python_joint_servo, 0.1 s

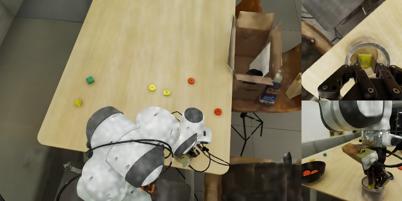R joints -9 -3 -25 -160 -5 158 8, 320 -209 31, 0 0 -100, 62 79 0, 30. Camera -206 -173 1297, 51 12 -85, 23 -97 0
arm.servo_j([-0.155, -0.060, -0.437, -2.791, -0.080, 2.761, 0.141])
arm.gripper.move(0.030)

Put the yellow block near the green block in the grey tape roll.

arm.servo_j([-0.155, -0.059, -0.437, -2.790, -0.080, 2.761, 0.141])
arm.gripper.move(0.000)
